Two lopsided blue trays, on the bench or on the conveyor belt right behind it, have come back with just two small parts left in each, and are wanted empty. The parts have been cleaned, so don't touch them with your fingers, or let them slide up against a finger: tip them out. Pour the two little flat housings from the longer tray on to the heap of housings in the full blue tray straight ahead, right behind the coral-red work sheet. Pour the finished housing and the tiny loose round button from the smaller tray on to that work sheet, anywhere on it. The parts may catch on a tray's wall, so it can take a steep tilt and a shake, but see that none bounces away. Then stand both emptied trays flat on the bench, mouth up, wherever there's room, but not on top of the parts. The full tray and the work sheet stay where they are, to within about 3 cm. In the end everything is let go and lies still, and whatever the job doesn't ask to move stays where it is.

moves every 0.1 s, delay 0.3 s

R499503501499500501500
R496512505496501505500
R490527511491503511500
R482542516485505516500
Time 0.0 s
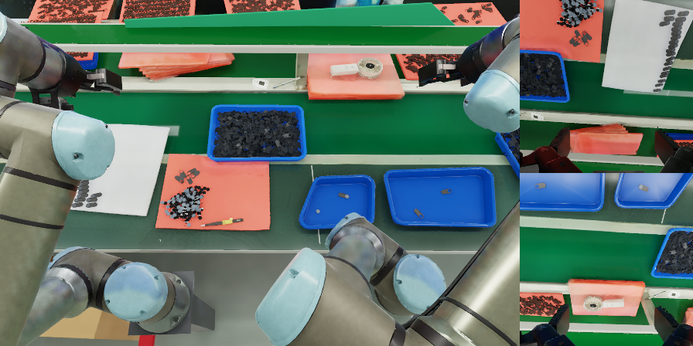C562 R602628376497587549400499495087 L420627368499587549400501495087

R474554518479506519500
R465565517474507520500
R457574513469508520500
R448580507464509517500
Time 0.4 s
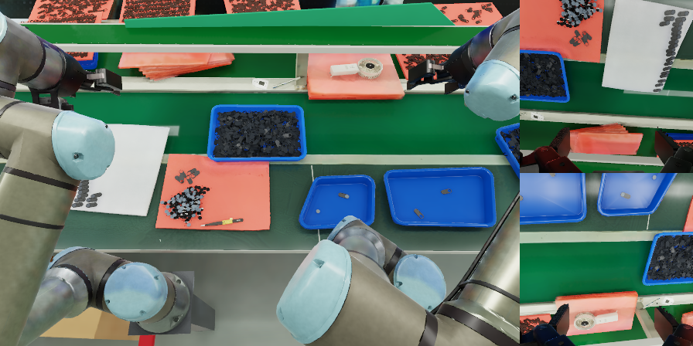C562 R597639379486592537401485500087 L420627368499587549400501495087

R442583499459509513500
R437584490457508507500
R436582480456507502500
R438577471457505496500
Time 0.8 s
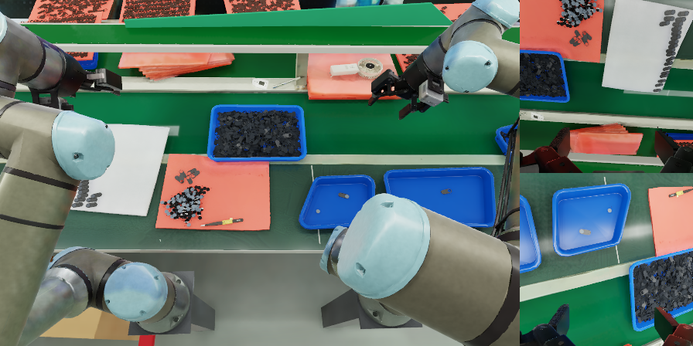C562 R581665383467594501408468521087 L420627368499587549400501495087

R443570464459504492500
R450562460463501489500
R458553460468500487500
R467542464474499487500
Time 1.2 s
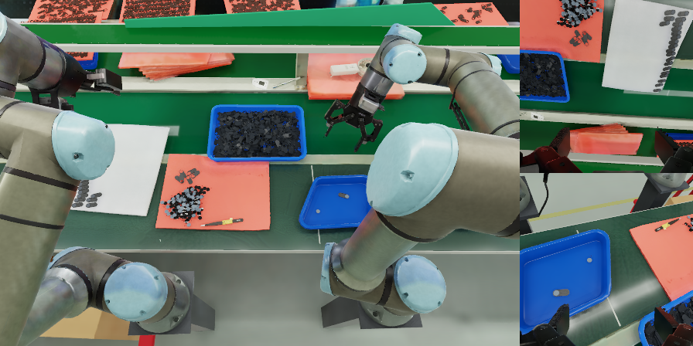C562 R559694374466582454410486542087 L420627368499587549400501495087

R476530471481499489500
R486518482489499493500
R494508492495499497500
R499502499
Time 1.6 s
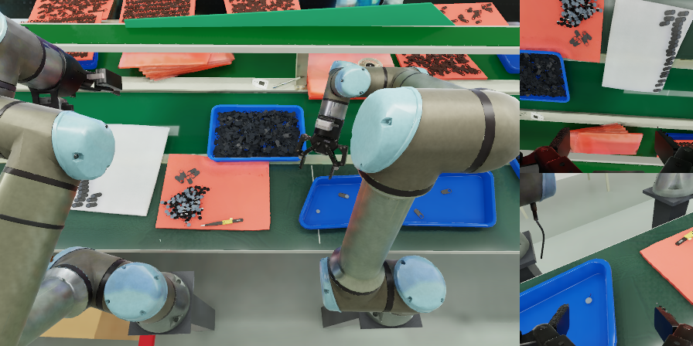C562 R545713360478564426411518542087 L420627368499587549400501495087

hold
hold
hold
hold
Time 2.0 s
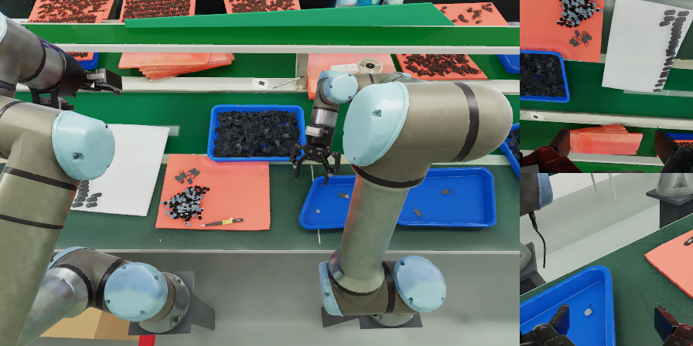C562 R542716357481560422412525540087 L420627368499587549400501495087

R501505499500500500460
R502510499500500500460
R503513498500500500460
R503513498500500500464
R503513498500500500479
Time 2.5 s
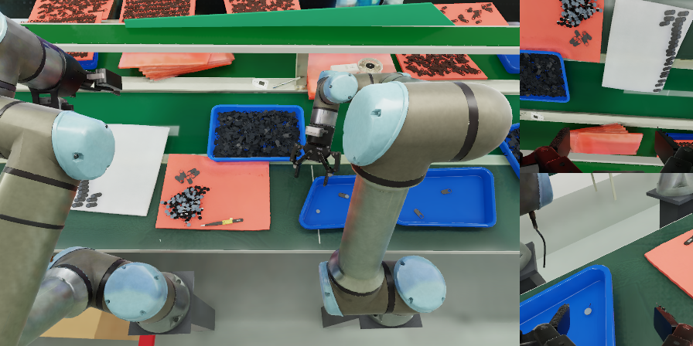C562 R542716357481560422412525540087 L420627368499587549400501495087

R503514498500500500487
R504514498
R504515498
R503513498
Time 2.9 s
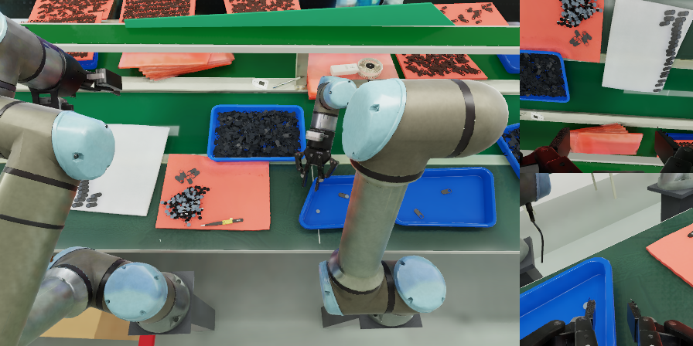C562 R544721356481560422412524540035 L420627368499587549400501495087

R502512498
R502508498
R502506499
R501502500500500500466
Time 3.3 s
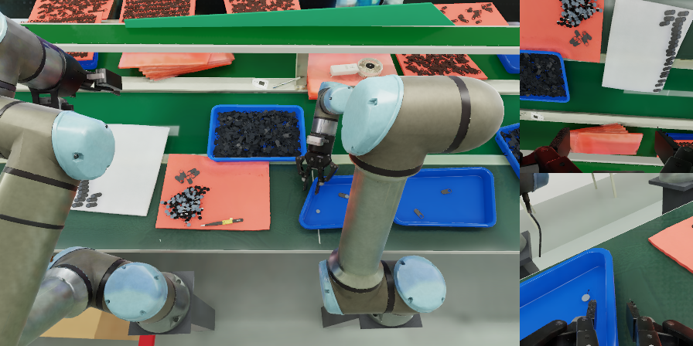C562 R545726356481560422412524540034 L420627368499587549400501495087

R500501500500500500466
R500500500500500500467
R500499500500500500483
R500499500500500500488
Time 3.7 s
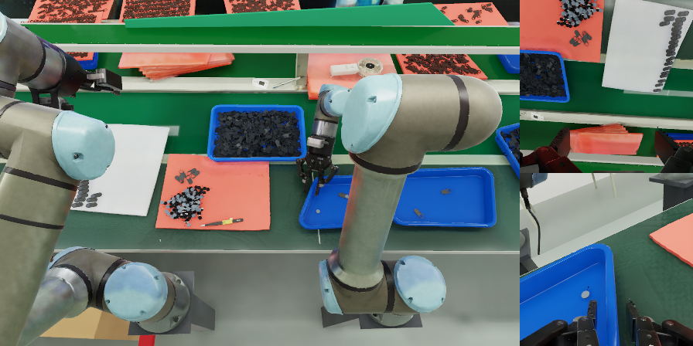C562 R545728355481560422412524540033 L420627368499587549400501495087

R500498500500500500488
R500494500500500500488
R500489500
R500474500
R500461501
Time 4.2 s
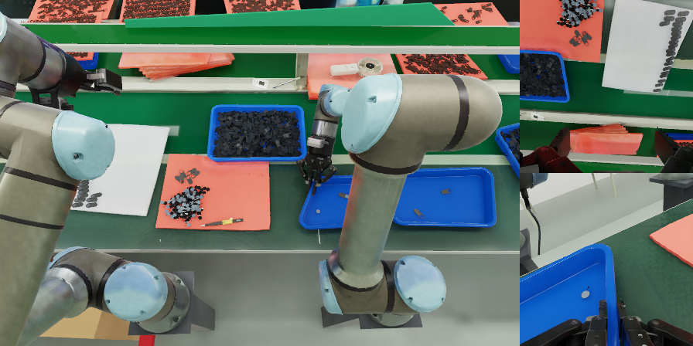C562 R545728355481559422412525540012 L420627368499587549400501495087

R500452501
R500452501
R500469500
R500486500
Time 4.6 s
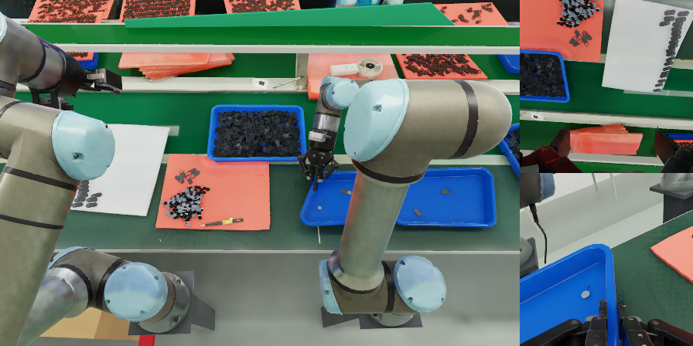C562 R545718355481559422412525540012 L420627368499587549400501495087

hold
hold
hold
R493502506503499499490
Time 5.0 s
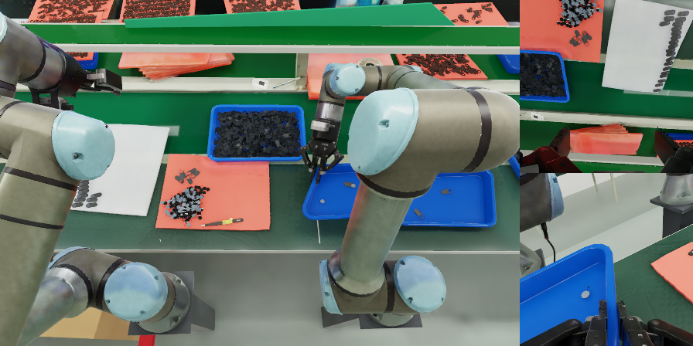C562 R545708355481559422412525540012 L420627368499587549400501495087

R474507523510499496490
R442512545520498493490
R408511560527499492490
R378503562532500495490
R360491552532501501490
R357481534529501506490
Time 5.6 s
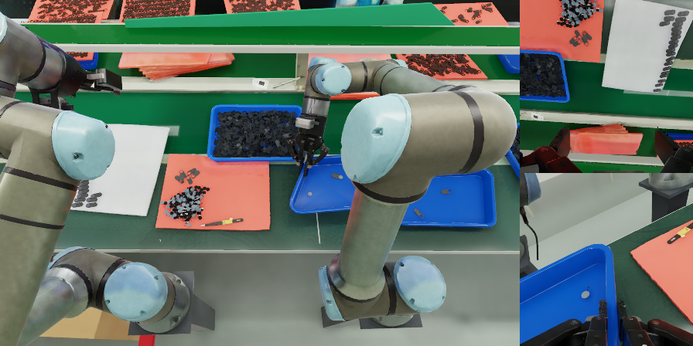C562 R532711365486572432412522542012 L420627368499587549400501495087

R374477516522500509490
R414481503513500507490
R460491499505500504490
R490498499
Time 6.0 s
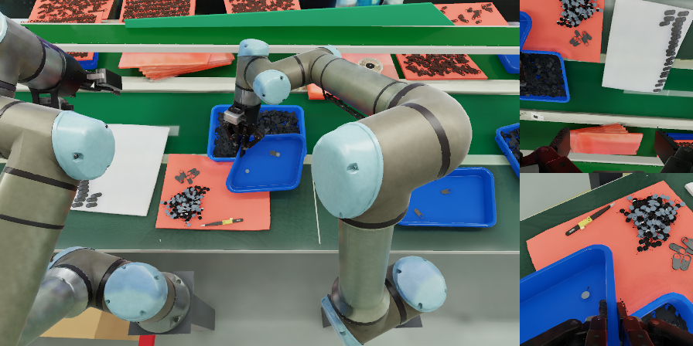C562 R484707380483592464412503548012 L420627368499587549400501495087

hold
hold
hold
hold
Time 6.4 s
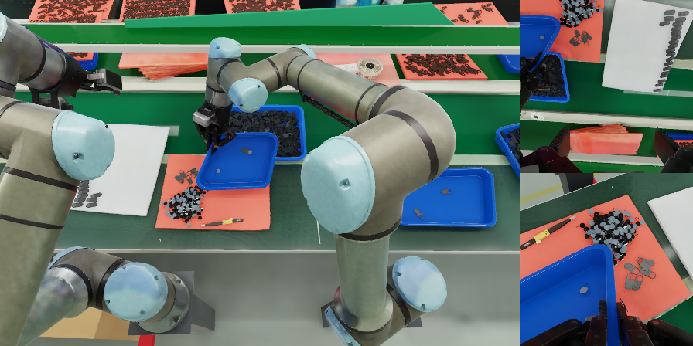C562 R468704380478593471412494548012 L420627368499587549400501495087

hold
hold
R500500499504500500490
R500500497507500500490
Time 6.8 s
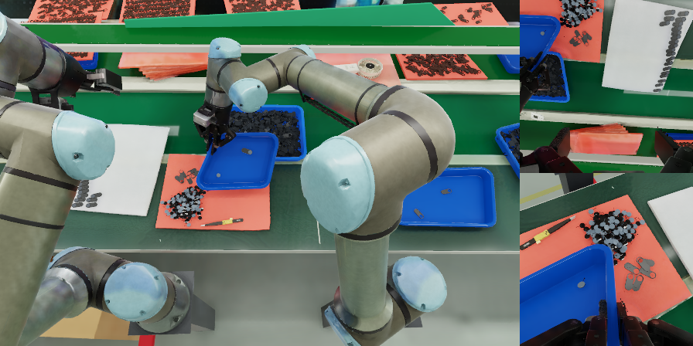C562 R468704380478593471412494548012 L420627368499587549400501495087

R500500495509500499490
R499499495507500500490
R499499496506500500490
R500499497505500500490
R500498497505500500490
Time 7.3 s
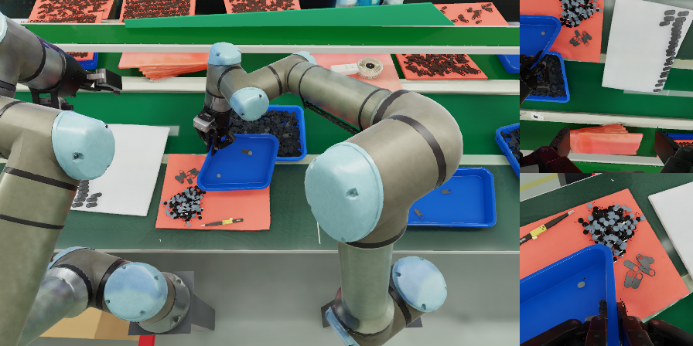C562 R468705379478595478413491548012 L420627368499587549400501495087

R500497497504500500490
R500496497505500500490
R500496497505500500490
R500495494508499500490
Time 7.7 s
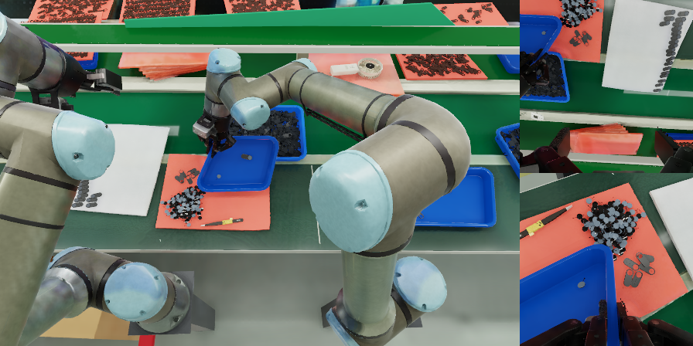C562 R468705378478596484413488547012 L420627368499587549400501495087

R499494493510499500490
R499492491514500499490
R500492491515500500490
R500491489519500500490
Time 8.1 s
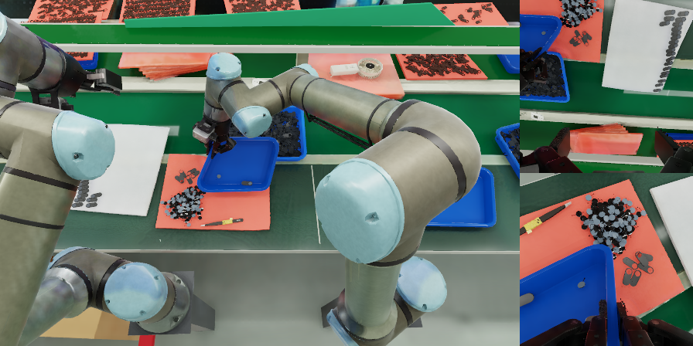C562 R468704377478597491413484546012 L420627368499587549400501495087

R500491489522500500490
R499489488524500499490
R500489488524500499490
R499488487524500500490
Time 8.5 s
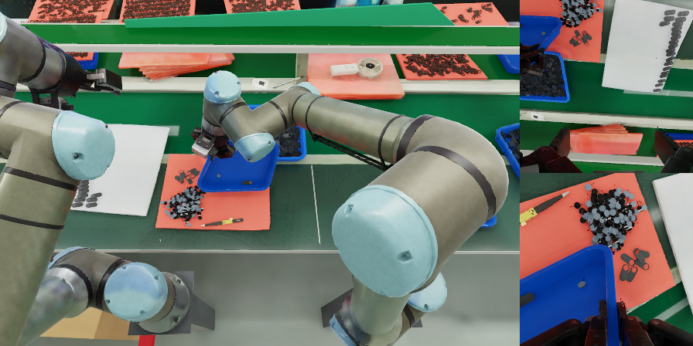C562 R468702373477597511413475542012 L420627368499587549400501495087

R500489487524500500490
R499491487524500500490
R500494487523500499490
R499498487523500500490
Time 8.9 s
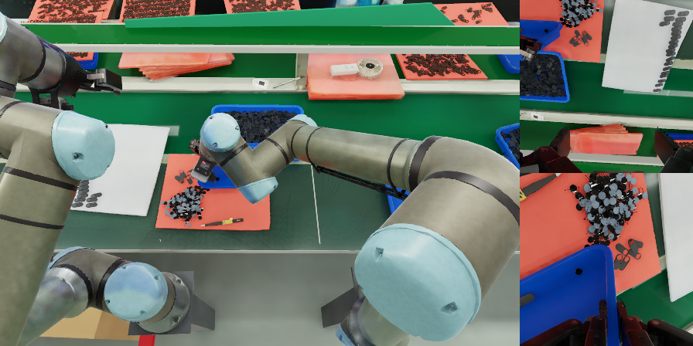C562 R468699370477591536413465534012 L420627368499587549400501495087

R500500487523500499490
R500502487524499499490
R500502487524500499490
R500505487522500500490
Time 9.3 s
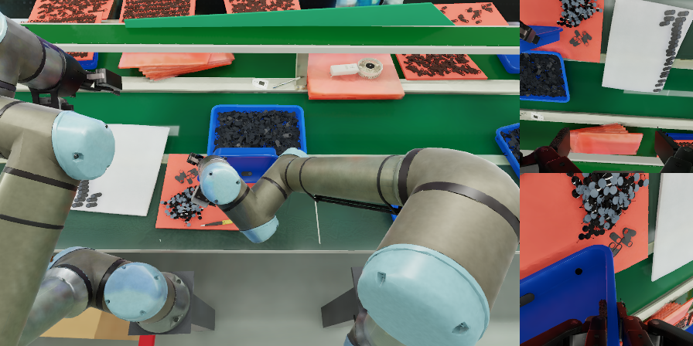C562 R468696365476574563413455520012 L420627368499587549400501495087

R500506488520500500490
R500508489518500499490
R500507491516500499490
R500507492513500499490
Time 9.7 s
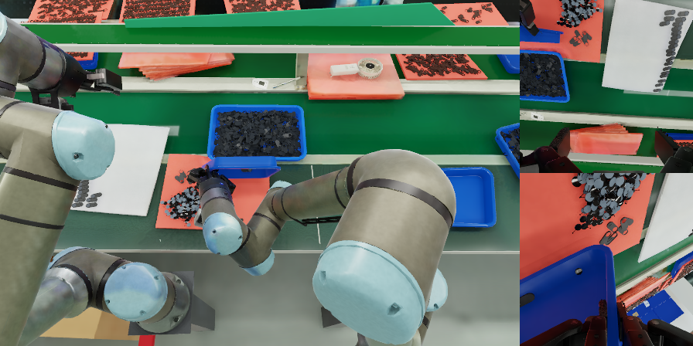C562 R468697360476552582414450507012 L420627368499587549400501495087

R500505494511500500490
R500504496508500500490
R499502498505500500490
R500496499496500500490
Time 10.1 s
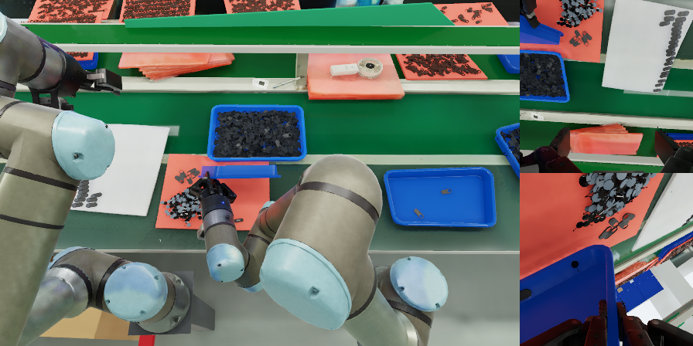C562 R469700357476536590414450497012 L420627368499587549400501495087

R499490499489500500490
R500494500496500500490
R500503500508500500490
R500503500502500500490
